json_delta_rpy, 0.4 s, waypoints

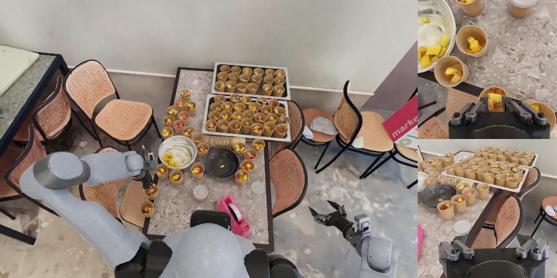R 300 -455 262, 75 29 -60, 37 -93 1, 90. L 390 292 123, 12 -12 -99, -95 -30 -8, 24. Camera -101 6 1298, 56 2 -83, 7 -100 2

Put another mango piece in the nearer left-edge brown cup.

{"left": {"position": {"x": -94.4, "y": 33.7, "z": -17.8}, "rotation": {"roll": 9.8, "pitch": 7.6, "yaw": -14.7}, "grip": 0.19}}
